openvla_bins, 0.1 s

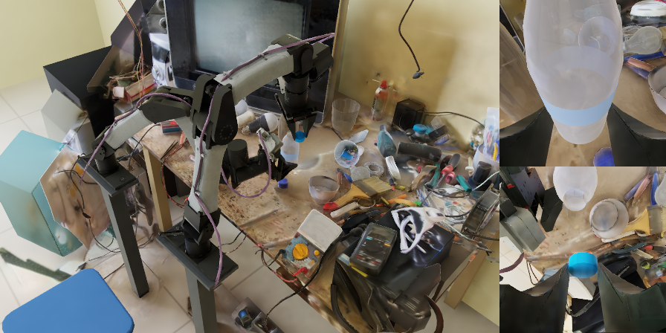R 133 -91 1122, 6 57 82, 96 -25 11, 30. L 123 -24 1285, 88 -37 31, 48 70 -53, 53. Camera 894, 0 -77 -64

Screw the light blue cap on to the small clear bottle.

128 129 129 129 128 128 0 130 131 128 129 128 129 36
